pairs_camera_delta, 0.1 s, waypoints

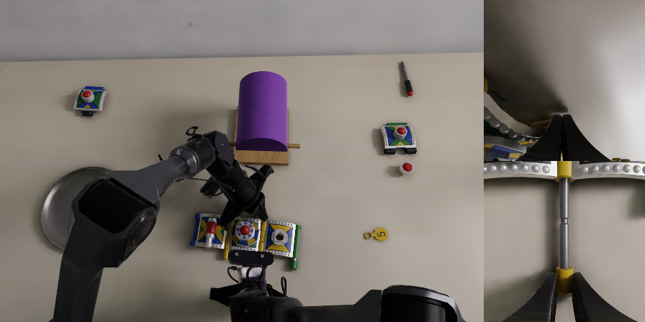R 28 267 819, 7 17 98, 99 11 -9, 12. L 42 120 888, 48 65 59, 60 -73 32, 0. Camera 872, -3 -43 -90

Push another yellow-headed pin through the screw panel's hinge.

R: position x=+0 y=-5 z=+1 rotation rx=-0.9 ry=+1.2 rz=+1.1 grip=-12 | L: position x=+0 y=+0 z=+0 rotation rx=+0.0 ry=+0.1 rz=+0.2
